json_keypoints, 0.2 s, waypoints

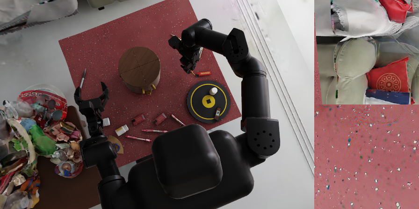R 407 -258 50, -20 -6 -98, 34 -94 -1, 13. L 476 222 272, 95 -17 -27, -17 -99 1, 94. Camera 138 42 1349, 12 -5 -99, -38 -92 0
{"right": {"points": [431.8, -250.4, 167.0, 401.7, -242.5, 50.0, 413.0, -273.8, 49.7]}, "left": {"points": [362.1, 241.7, 304.8, 466.0, 165.3, 272.6, 485.6, 278.0, 271.7]}}

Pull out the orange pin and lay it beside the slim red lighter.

{"right": {"points": [439.5, -256.1, 164.0, 407.4, -256.9, 48.0, 414.2, -275.7, 48.0]}}
